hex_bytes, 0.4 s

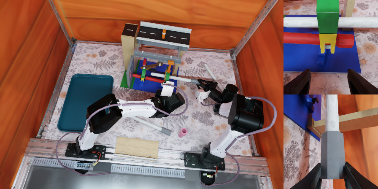R 343 840 527, -58 19 80, 7 -96 28, 28. L 142 829 460, 15 52 84, 98 2 -18, 49. Camera 940, 1 88 47, 100 -2 0

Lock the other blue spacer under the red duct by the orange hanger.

8658068637FD7FB7F8FFF800800800800800800744
